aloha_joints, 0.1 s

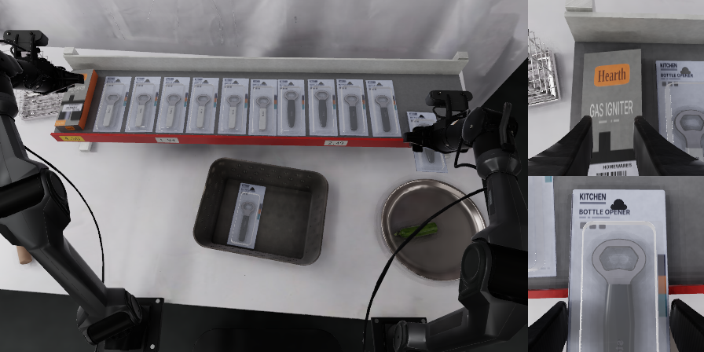R joints -12 102 -81 7 53 -15, 424 -344 162, 39 3 -92, 4 -100 -1, 67. L joints 28 122 -120 -18 64 30, 498 510 213, 55 1 -84, 4 -100 1, 27. Camera 1 -5 881, 40 4 -92, 7 -100 -1
[0.482, 2.131, -2.089, -0.323, 1.113, 0.528, 0.27, -0.211, 1.785, -1.422, 0.125, 0.918, -0.257, 0.68]

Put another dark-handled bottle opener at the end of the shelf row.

[0.482, 2.131, -2.089, -0.323, 1.113, 0.528, 0.27, -0.206, 1.797, -1.484, 0.130, 0.906, -0.263, 0.62]
